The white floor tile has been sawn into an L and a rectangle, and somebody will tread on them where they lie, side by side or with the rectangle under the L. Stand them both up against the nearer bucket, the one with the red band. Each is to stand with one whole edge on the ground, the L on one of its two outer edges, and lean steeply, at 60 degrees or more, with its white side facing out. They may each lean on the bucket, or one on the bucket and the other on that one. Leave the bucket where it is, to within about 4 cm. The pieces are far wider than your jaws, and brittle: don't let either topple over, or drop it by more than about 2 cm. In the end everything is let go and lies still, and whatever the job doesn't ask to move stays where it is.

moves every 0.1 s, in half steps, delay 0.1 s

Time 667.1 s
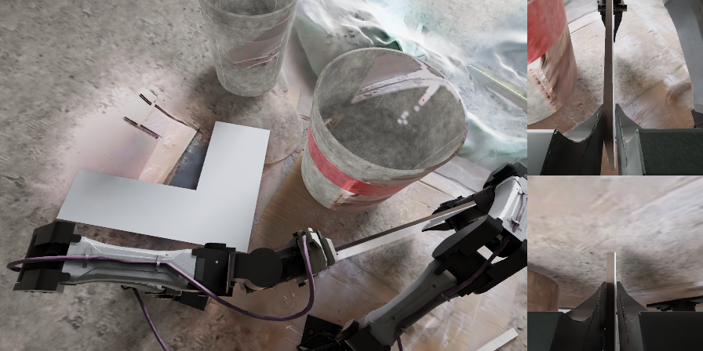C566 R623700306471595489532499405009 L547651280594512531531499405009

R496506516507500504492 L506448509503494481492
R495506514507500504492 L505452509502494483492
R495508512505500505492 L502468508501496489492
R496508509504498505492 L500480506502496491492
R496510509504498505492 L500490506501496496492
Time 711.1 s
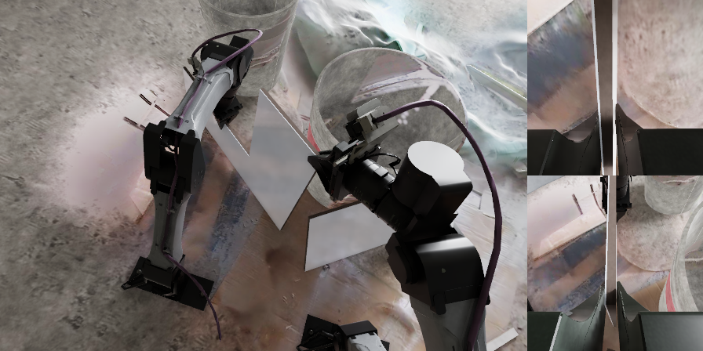C566 R528613315442528577581509558009 L480681373473595517581512558010

R508518498494502500492 L518522504498504501492
R508518498494502500492 L518522504
R508518498494502500492 L516522504
R508518498494502500492 L516522504
R508518498494502500492 L518522504
R506518498494502500492 L518522504
R506516498494502500492 L516522504
R506516498494502500492 L516522504
R506516498494502500492 L516522504
R506516498494502500492 L518520504
R506516498494502500492 L516522504
R506516498494502500492 L516520504
R506514498 L515520502
R506514498 L516520504
R504514499 L515522502
R504514499 L516520504
R504514499 L515520502
R504514499 L516520504
R504514499 L515522502
R504514499 L516520504
R504514499 L515522502
R504514499 L516520504
R504514499 L513518503498504501537
R504514499 L511516503498504501537
R504514499 L509512502498504501526
R504514499 L505506505
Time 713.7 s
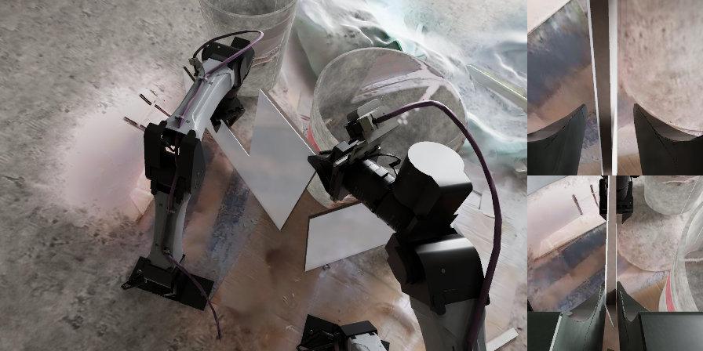C566 R528613315442528577581509558009 L480681372473595517581513557045

R504514499 L512476499508502506500
R504514499 L521446494518504514500
R504514499 L527418493530504519500
R504514499 L528390495541504520500
R517514510491498506492 L481380497542492511500
